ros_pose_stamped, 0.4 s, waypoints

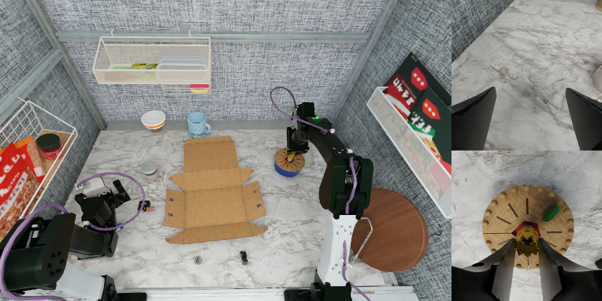R 524 -318 96, 49 -4 -87, -7 -100 0, 27. L 346 399 92, 90 41 -14, 42 -91 4, 85. Camera -76 -17 806, 65 -2 -76, -2 -100 1
right_pose: {position: {x: 0.5242, y: -0.3178, z: 0.0963}, orientation: {x: 0.967, y: -0.034, z: 0.254, w: 0.010}}
right_gripper: {position: 0.0270}
left_pose: {position: {x: 0.3458, y: 0.3986, z: 0.0919}, orientation: {x: -0.734, y: -0.174, z: -0.645, w: 0.126}}
left_gripper: {position: 0.0848}

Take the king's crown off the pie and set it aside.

right_pose: {position: {x: 0.3807, y: -0.3139, z: 0.1088}, orientation: {x: 0.968, y: -0.032, z: 0.248, w: 0.007}}
right_gripper: {position: 0.0000}
left_pose: {position: {x: 0.3459, y: 0.3986, z: 0.0920}, orientation: {x: -0.733, y: -0.174, z: -0.645, w: 0.126}}
